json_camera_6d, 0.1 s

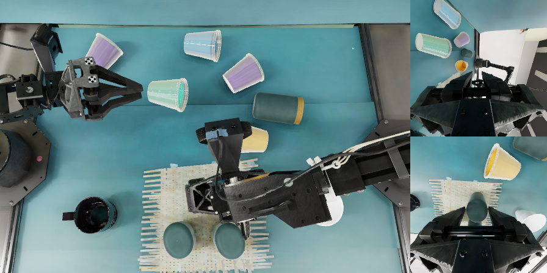R 41 105 572, -2 10 99, 99 -15 4, 63. L -126 -85 512, 92 -17 35, 28 -31 -91, 24. Camera 677, 0 -28 -96
{"right": {"position": [0.041, 0.105, 0.572], "rotation": [-0.156, -0.983, 0.100, 0.988, -0.152, 0.041], "gripper": 0.063}, "left": {"position": [-0.126, -0.085, 0.512], "rotation": [-0.261, -0.936, 0.234, 0.283, -0.306, -0.909], "gripper": 0.024}}

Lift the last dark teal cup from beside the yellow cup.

{"right": {"position": [0.040, 0.104, 0.569], "rotation": [-0.156, -0.983, 0.100, 0.987, -0.152, 0.043], "gripper": 0.064}, "left": {"position": [-0.126, -0.085, 0.512], "rotation": [-0.262, -0.937, 0.233, 0.283, -0.306, -0.909], "gripper": 0.025}}
